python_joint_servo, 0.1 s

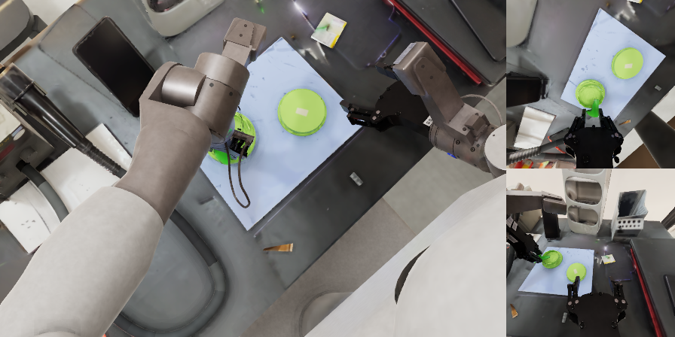R joints -48 12 -2 -102 4 -1 0, 254 -235 105, 79 10 -60, 12 -99 -2, 70. L joints -49 3 95 -63 -74 66 16, 328 -27 62, -3 -3 -100, -86 -51 4, 30. Camera 136 79 1041, 14 -12 -98, -65 -76 0
right.servo_j([-0.835, 0.202, -0.029, -1.784, 0.078, -0.010, 0.001])
right.gripper.move(0.070)
left.servo_j([-0.854, 0.056, 1.654, -1.098, -1.300, 1.151, 0.286])
left.gripper.move(0.030)

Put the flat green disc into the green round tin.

left.servo_j([-0.994, -0.091, 1.892, -0.923, -1.181, 1.054, -0.022])
left.gripper.move(0.025)
